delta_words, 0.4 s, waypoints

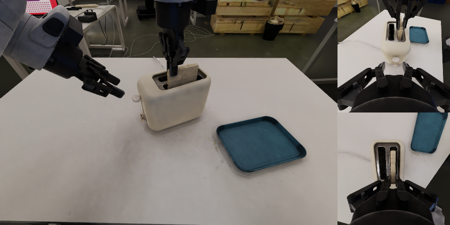R 8 216 385, -1 100 -1, 40 0 -92, 13. L -147 250 349, 61 74 26, 40 0 -92, 55. Camera 429, 0 71 70, 100 1 0

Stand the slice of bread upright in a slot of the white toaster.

R down 13 tipaway 0 L tipaway 0 open 1
